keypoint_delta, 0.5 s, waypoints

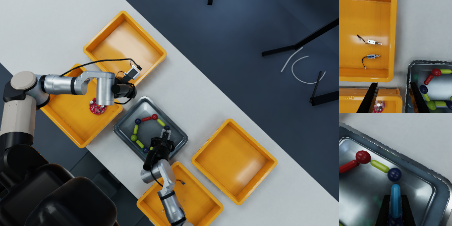R -23 1144 -74, 13 85 51, 97 0 -25, 16. L -195 1040 177, 18 97 19, 73 0 -69, 54. Camera 1190, 0 100 5, 100 0 0

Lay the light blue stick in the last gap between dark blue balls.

R499522500511501497485501504 L500500500503500497497500503
